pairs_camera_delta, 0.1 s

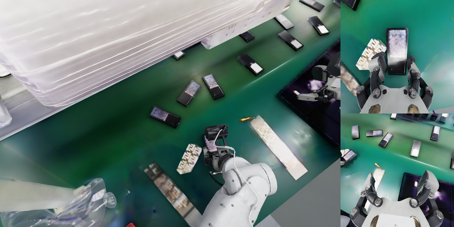R 457 -102 675, -66 -23 72, 61 -73 33, 120. L 161 144 722, -13 -10 99, 98 -17 11, 55. Camera 753, 0 -40 -92

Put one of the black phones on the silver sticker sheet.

L: position x=+0 y=+5 z=+6 rotation rx=-0.2 ry=+0.1 rz=-0.2 grip=-41
